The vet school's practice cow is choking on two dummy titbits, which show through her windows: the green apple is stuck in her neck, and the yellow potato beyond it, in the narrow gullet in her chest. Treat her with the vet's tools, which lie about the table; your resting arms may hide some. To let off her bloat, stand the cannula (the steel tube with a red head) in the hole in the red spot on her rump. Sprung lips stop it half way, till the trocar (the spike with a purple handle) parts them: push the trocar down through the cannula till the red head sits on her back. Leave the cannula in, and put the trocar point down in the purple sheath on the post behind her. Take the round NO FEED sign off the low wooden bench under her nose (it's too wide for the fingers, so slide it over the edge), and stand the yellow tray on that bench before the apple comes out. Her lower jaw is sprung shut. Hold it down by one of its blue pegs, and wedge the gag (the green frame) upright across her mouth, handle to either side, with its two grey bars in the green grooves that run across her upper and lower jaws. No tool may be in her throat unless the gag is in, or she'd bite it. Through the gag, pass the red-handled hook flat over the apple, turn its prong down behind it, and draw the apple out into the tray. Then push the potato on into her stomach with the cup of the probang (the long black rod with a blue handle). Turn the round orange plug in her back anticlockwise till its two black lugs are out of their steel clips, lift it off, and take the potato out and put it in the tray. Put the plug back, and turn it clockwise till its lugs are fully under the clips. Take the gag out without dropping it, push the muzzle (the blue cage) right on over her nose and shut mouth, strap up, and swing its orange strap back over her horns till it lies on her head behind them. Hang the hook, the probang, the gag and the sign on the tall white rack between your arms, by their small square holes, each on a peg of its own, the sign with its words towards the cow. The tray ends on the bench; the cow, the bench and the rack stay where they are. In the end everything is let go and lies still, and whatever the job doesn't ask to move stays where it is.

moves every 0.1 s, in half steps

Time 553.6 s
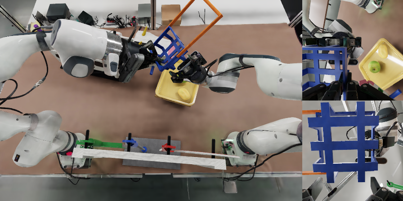C569 R524620328435427481434567467084e628592275 L509631340577562518445577469004e347599295

R482482508494504500500
R488484510494504500500
R488484510494504500500
R488484510494504500500
R488484510494504500500
R488484510494504500500
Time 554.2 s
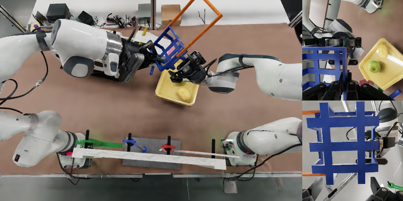C569 R523619329435426483434567466084e628592275 L509631340577562518445577469004e347599295

R490486506
R492490502
R498494502
hold
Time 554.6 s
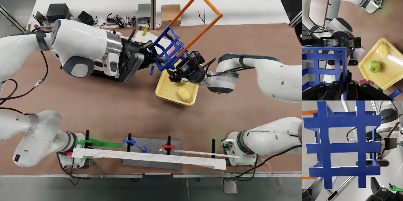C569 R522618328434426484434567466084e628592273 L509631340577562518445578469004e347599295

R502500504
R502502506
R502502504
R502502504
R502502504
R502502504
R502502504
R502502504
R502502504
hold
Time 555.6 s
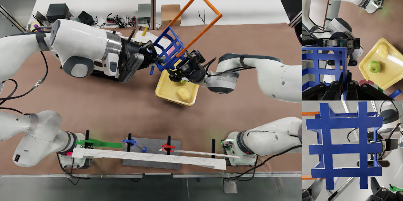C569 R522617329434426484433567466084e629592273 L509631340577562518445578469004e347599295

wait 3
R502506496498502498500
R504508494
R506506494
R508504492
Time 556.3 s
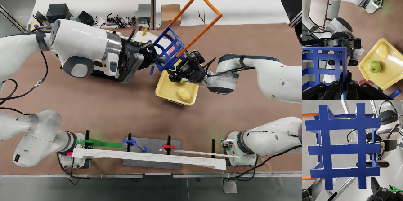C569 R522618329434427485434567466084e629592273 L509631340577562518445578469004e347599295

R508502494
R508500494
R506500494
R506500494
R506500494
R506500494
R506500494
R506500494
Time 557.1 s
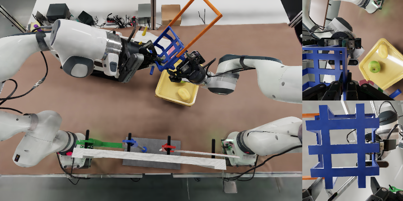C569 R522618329434427486434567466084e629592273 L509631340577562518445578469004e347599295

R506498494
R504498496
hold
hold
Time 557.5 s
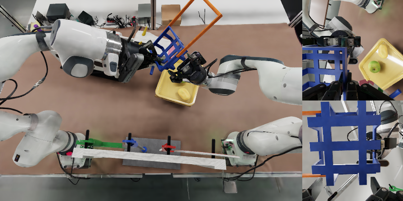C569 R523618328434427486434567467084e629592271 L509631340577562518445578469004e347599295

hold
hold
hold
R498500502498500500460
R498500502498500500460
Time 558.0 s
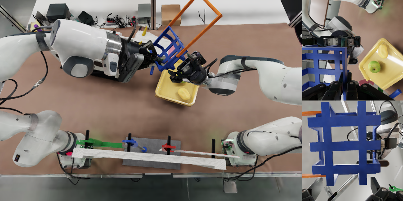C569 R523618328433427486434567466084e629592271 L509631340577562518445578469004e347599295

R498500500498500500460
R500502498500500500460
R500500498500500500460
R500500498500500500460
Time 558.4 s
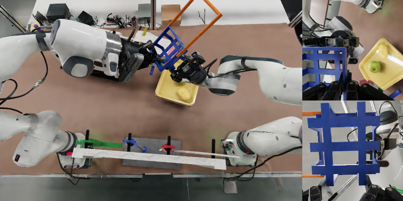C569 R523618329433427486434567466064e629592271 L509631340577561518445578469004e347599295

R500500498500500500460
hold
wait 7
L500500500500500500525
L500500500500500500525
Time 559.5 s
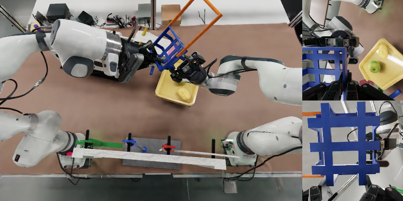C569 R523618328433427487434567466064e629592271 L509631340577561518445578469011e347599295

L500500500500500500525
L500500500500500500513
hold
hold
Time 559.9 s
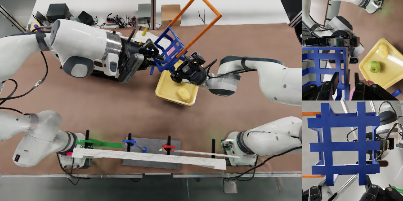C569 R523618328433427487434567466064e629592271 L509631340577561518445578469029e346600295

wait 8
L482486496
L462470492
L440454488
L424442486
L420442486500498498482
